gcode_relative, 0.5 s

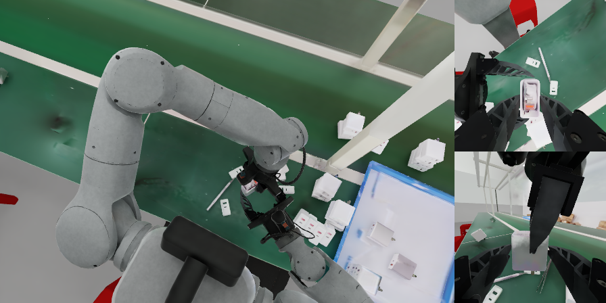R 258 -20 135, 50 87 -6, 87 -50 -1, 65. L 268 -15 153, -22 6 -97, 50 86 -6, 28. Camera 79 -28 1014, 26 14 -95, 46 -89 0

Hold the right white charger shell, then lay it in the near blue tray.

T1 G91 G1 X0.4 Y1.1 Z-1.1 A0.0 B0.0 C0.0 S15.0
T2 G91 G1 X0.1 Y0.8 Z0.1 A0.0 B0.0 C0.0 S0.0
